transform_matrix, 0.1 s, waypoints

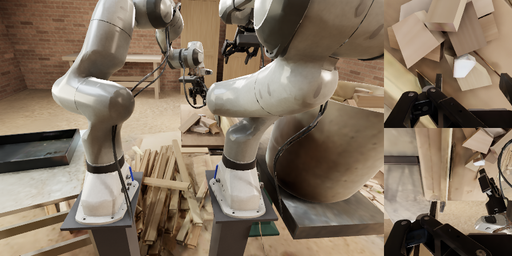R 348 -274 463, 49 2 -87, -3 100 1, 87. L 541 -148 190, -14 -11 -98, 74 65 -18, 74. Camera -534 -7 599, 88 -8 -46, -7 -100 4
right matrix: -0.874 -0.027 0.485 0.348 -0.017 1.000 0.025 -0.274 -0.486 0.013 -0.874 0.463; gripper: 0.087
left matrix: -0.660 0.739 -0.137 0.541 0.751 0.650 -0.115 -0.148 0.004 -0.179 -0.984 0.190; gripper: 0.074

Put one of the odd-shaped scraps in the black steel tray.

left matrix: -0.670 0.732 -0.125 0.536 0.742 0.658 -0.127 -0.152 -0.011 -0.178 -0.984 0.155; gripper: 0.062
